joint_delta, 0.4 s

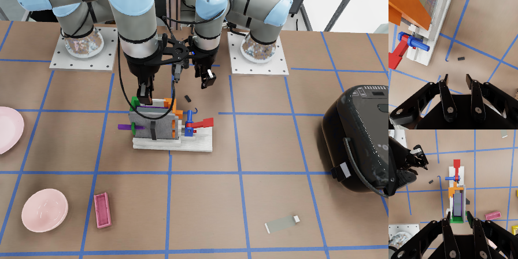R joints 112 -87 99 -102 -89 -65, 419 -58 260, 0 0 -100, 100 -4 0, 46. L joints -116 -79 -133 -57 90 42, 261 100 130, 0 0 -100, -93 -36 0, 51. Camera 826 17 823, -47 7 -88, 2 100 7

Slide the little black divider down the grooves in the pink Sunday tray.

R500500498501500500501 L443405462633501356501
